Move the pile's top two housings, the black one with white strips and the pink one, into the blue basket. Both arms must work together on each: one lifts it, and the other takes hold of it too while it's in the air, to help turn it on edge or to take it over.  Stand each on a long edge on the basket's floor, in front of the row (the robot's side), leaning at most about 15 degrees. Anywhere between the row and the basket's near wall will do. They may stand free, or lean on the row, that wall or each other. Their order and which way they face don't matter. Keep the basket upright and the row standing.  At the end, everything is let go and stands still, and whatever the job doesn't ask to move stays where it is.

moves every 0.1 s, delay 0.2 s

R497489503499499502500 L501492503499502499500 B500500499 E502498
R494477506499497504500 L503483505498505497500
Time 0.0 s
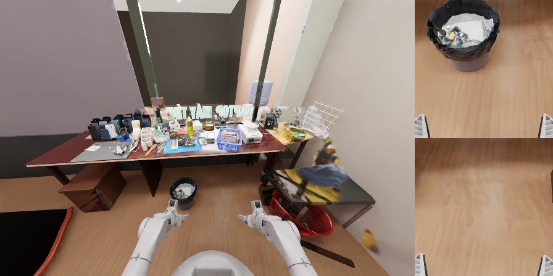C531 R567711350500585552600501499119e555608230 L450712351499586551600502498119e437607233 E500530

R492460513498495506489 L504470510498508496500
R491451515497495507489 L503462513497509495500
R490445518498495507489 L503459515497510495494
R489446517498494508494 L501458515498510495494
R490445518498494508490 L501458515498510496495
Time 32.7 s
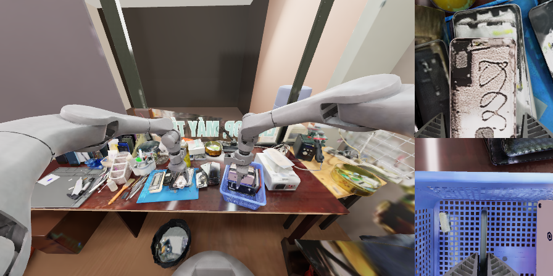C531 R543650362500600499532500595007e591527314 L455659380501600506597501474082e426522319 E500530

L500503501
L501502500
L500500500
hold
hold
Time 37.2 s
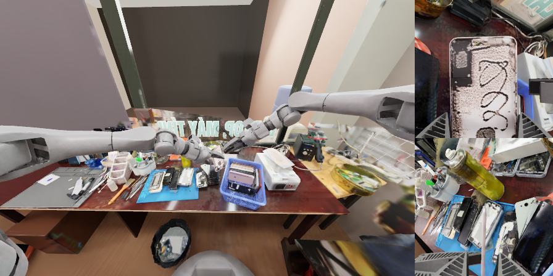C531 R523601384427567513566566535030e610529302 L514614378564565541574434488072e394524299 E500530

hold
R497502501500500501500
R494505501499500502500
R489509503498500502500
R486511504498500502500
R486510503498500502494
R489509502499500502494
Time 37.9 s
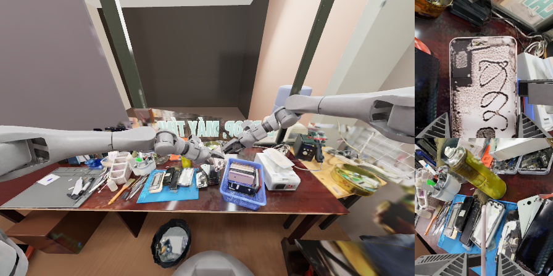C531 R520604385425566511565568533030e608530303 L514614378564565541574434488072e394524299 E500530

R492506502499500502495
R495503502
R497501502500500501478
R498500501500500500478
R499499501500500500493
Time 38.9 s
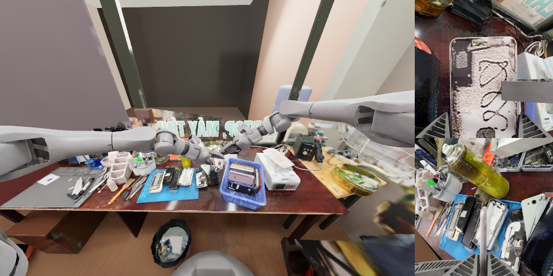C531 R516608386424564510563571532007e605533305 L514615378564565541574434488072e394524299 E500530

hold
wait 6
L500500500500500500517
L500500500500500500517
L500500500500500500512
R502501502
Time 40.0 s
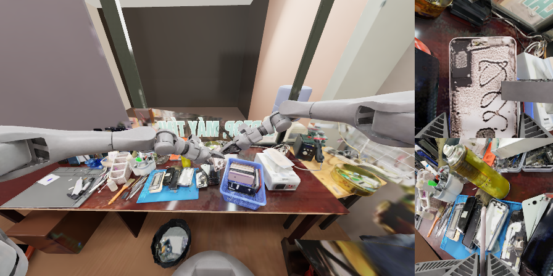C531 R516608385423563510563571532007e605533305 L514614378564565541574434488081e394524299 E500530

R501501501
hold
hold
L492492494
L484484489
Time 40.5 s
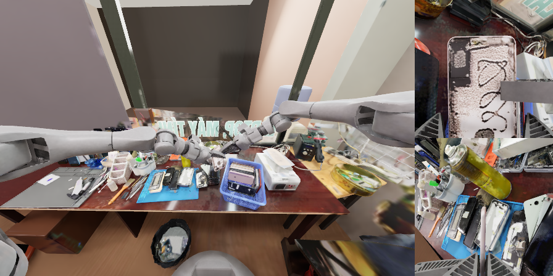C531 R516607386423563510563571532007e606533305 L514614378564565541574434488087e393524298 E500530

L472474484
L465466481
R504502496501496496494 L466468484
R508505491502492492494 L471473487
R511506484504487488494 L480481491
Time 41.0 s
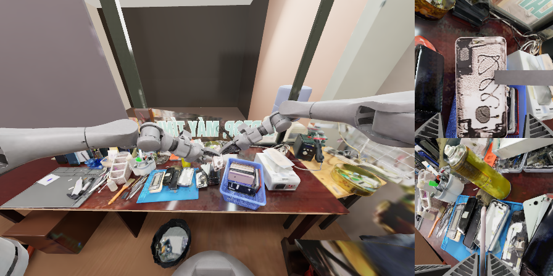C531 R516608385424564510563570533007e605533305 L504604370565565540574434488087e386520287 E500530

R515509479505484485494 L486487495
R515507478506483485494 L492494497
R515508478506483485494 L496498499
R515508477506483484494
R515508477506483484494
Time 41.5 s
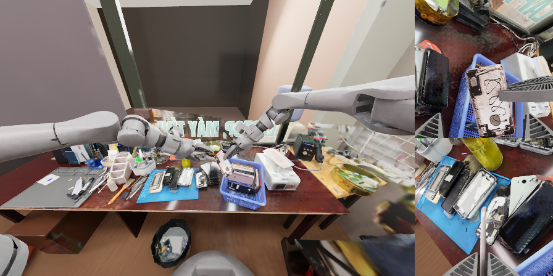C531 R523612377440580499567551554007e602526308 L497597366564565541574434488087e381517277 E500530

R517508478506483484494
R518508479506483484494
R517508479506483484494
R517509479506484484494
R518509479506484483494
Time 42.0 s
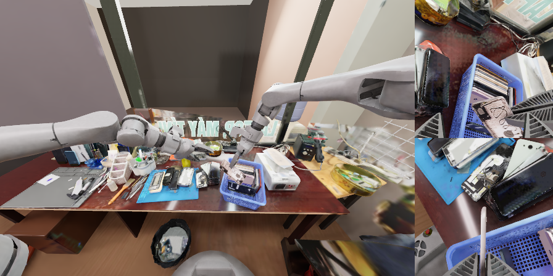C531 R531617366466594494557526578007e601517308 L496597366564565541574434488087e381517276 E500530

R519509479506483483494
R517507482505485486494
R515506485504488488494
R512505490503492491494e491483500
R509503493502494494494e491483500
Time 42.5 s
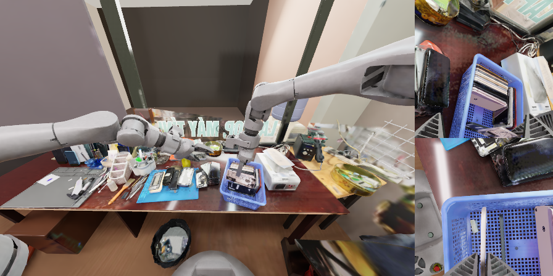C531 R539622356492600498538505592007e597510308 L496597366564565541574434488087e381517276 E500530

R502498499502497497494
hold
R502501499
R502500499
R502500499
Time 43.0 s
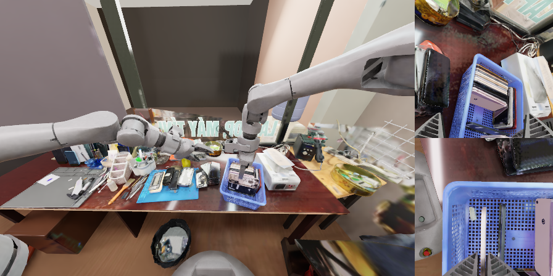C531 R541623354500600500532500595007e595505308 L496597366564565541574434488087e381517276 E500530

R502500499
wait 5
R500510500
R500519500
R499532498
R498538498499500501494
R498540497
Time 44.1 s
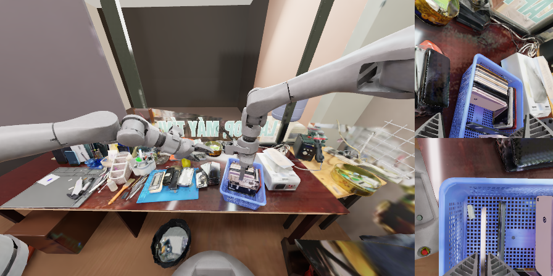C531 R542627354501600501532499595007e595508309 L496597366564565541574434488087e381517276 E500530

R499539499
R499534499
R499528499
R499520500
R499514500
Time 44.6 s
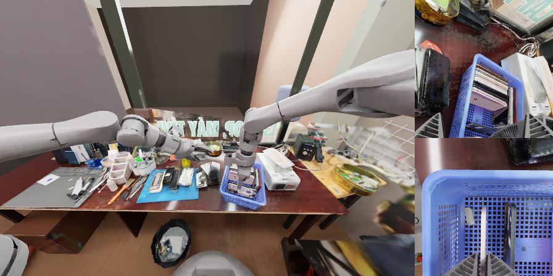C531 R541644353500600500532500595007e594517312 L496597366564565541574434488087e381517276 E500530

R499508501
R500504501
R500502502
R499502502
R499502501
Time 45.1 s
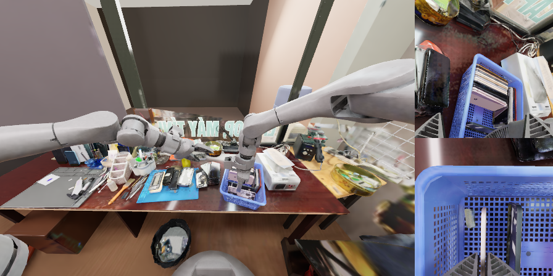C531 R541649353500600499532501595007e593521313 L496597366564565541574434488087e381517276 E500530

R499502501
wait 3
R500501501
R499502501
R499503500
R499502500
R499502501
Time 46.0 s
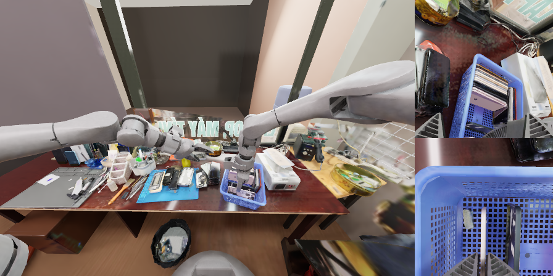C531 R541650353500600500532500595007e593521313 L496597366564565541574434488087e381517276 E500530

R500502501
R500503500
R500502500
R500502500
R500503500
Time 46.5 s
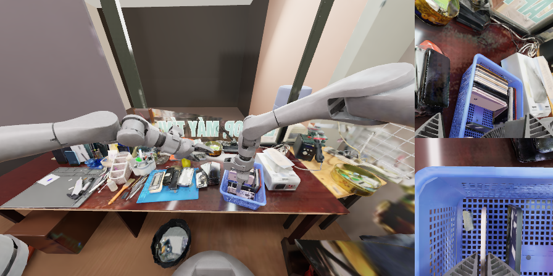C531 R541651354500600500532501595007e593522313 L496597366564565541574434488087e381517276 E500530

R500503500
R501502500
R500500500
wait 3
R500501500500500500514
R500501500500500500512
R500501500500500500510
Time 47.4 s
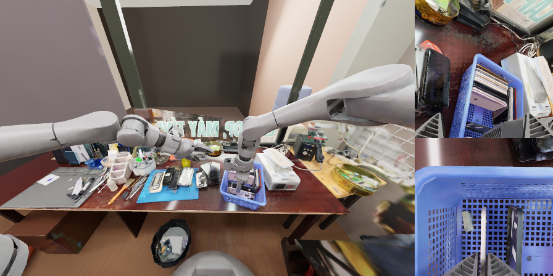C531 R541651354500600500532500595007e593522313 L496597366564565541574434488087e381517276 E500530

hold
R500494500
R500488500
R500475500
R500466500
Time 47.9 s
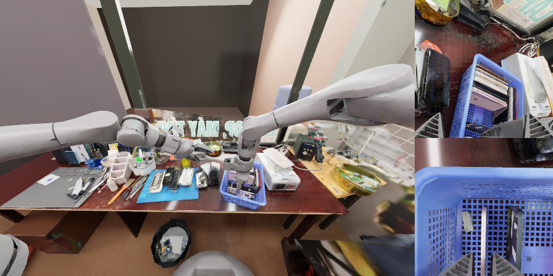C531 R541651354500600500532500595017e593521313 L496597366564565541574434488087e381517276 E500530

R499455502
R499449502
R499452503
R499458503
R499470502
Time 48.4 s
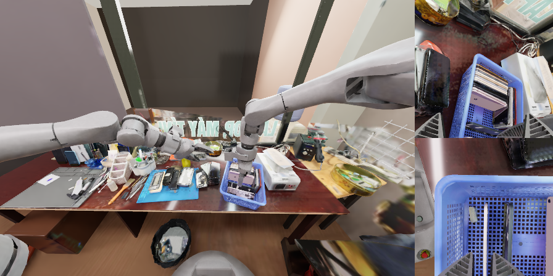C531 R541633353500600499532501595017e594511311 L496597366564565541574434488087e381517276 E500530

R499478502
R499488501
R499494501
R499497500
R499497501
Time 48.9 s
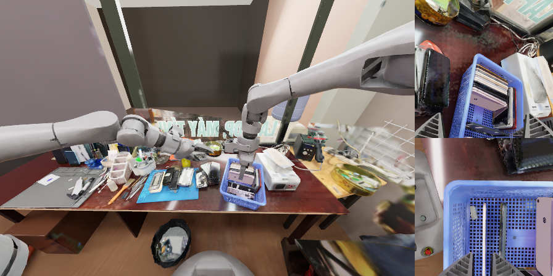C531 R541623353500600499532501595017e594505309 L496597366564565541574434488087e381517276 E500530

R499497501
R499497501
R500497501
hold
hold
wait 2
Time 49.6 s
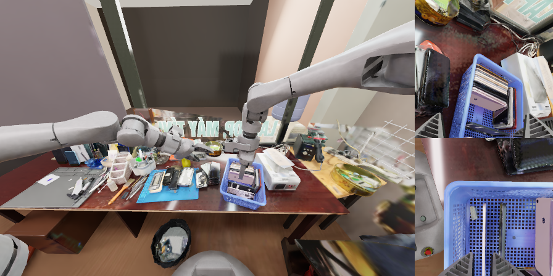C531 R541622354500600500532500595017e595504308 L496597366564565541574434488087e381517276 E500530

hold
hold
hold
hold
hold
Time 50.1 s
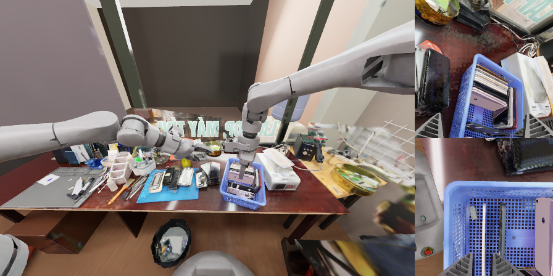C531 R541622354500600500532500595017e595504308 L496597366564565541574434488087e381517276 E500530

hold
hold
hold
hold
hold
